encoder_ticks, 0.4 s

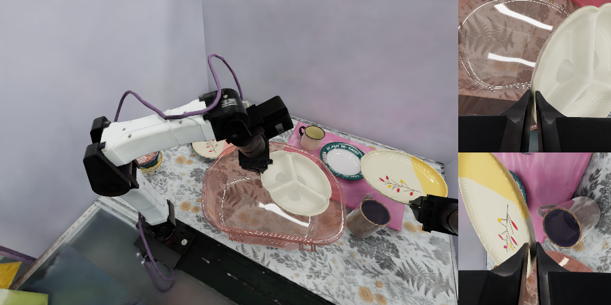R joints -4 63 63 -47 7 74, 308 -310 234, 68 -17 -71, -73 -24 -64, 7. L joints -50 82 92 -74 -18 -68, 218 83 254, 51 -10 -85, 32 -90 29, 3. Camera -123 4 726, 57 29 -77, 46 -89 1
2008,2768,2767,1514,2128,2893,7,1483,2983,3090,1204,1842,1273,3

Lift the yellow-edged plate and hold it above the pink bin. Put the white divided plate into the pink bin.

2008,2761,2775,1569,2131,2892,0,1475,2968,3106,1253,1811,1239,0
